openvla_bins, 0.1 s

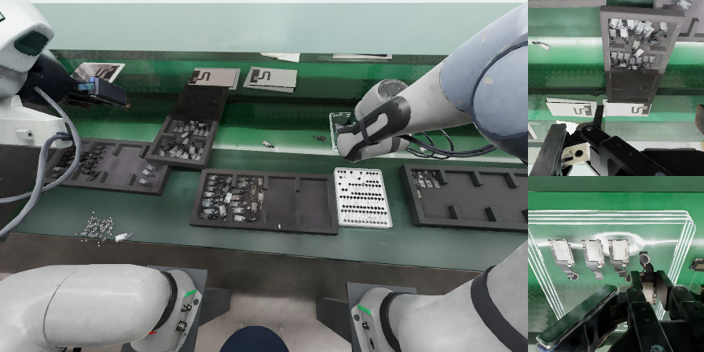R 327 -162 833, 7 12 99, -100 -3 7, 21. L -320 -147 434, 8 -4 100, -100 -4 8, 88. Camera 704, -3 -47 -88

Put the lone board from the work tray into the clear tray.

128 129 130 127 129 128 0 128 128 128 128 128 128 255
